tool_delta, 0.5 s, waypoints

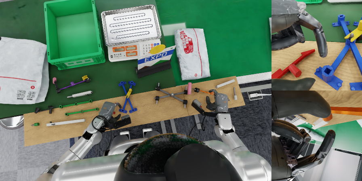R 422 947 189, 3 87 49, 33 -47 82, 23, tips 66 140 103, 67 143 131, 26 100 80, 23 99 84, 8 124 87. L -90 965 95, 45 88 15, -5 19 -98, 32, tips 41 -130 116, 23 -140 147, -11 -109 87, -17 -111 85, -26 -133 88. Camera 1008, 0 98 22, 100 0 0

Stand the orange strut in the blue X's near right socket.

R502498537500500500499 L500500500500500500504t500500500i500501500
